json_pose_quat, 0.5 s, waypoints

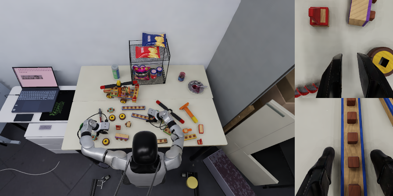R 368 -26 28, 18 69 -70, 97 -25 -1, 45. L 244 279 59, 0 -50 -87, -100 -1 0, 19. Camera -157 8 1169, 53 -2 -85, -1 -100 2
{"right": {"position": [0.368, -0.026, 0.028], "rotation": [0.238, -0.730, -0.563, -0.304], "gripper": 0.045}, "left": {"position": [0.244, 0.279, 0.059], "rotation": [0.184, 0.685, -0.681, 0.183], "gripper": 0.019}}

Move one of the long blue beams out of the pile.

{"right": {"position": [0.368, -0.027, 0.023], "rotation": [0.238, -0.729, -0.566, -0.303], "gripper": 0.000}, "left": {"rotation": [0.184, 0.686, -0.680, 0.183], "gripper": 0.020}}
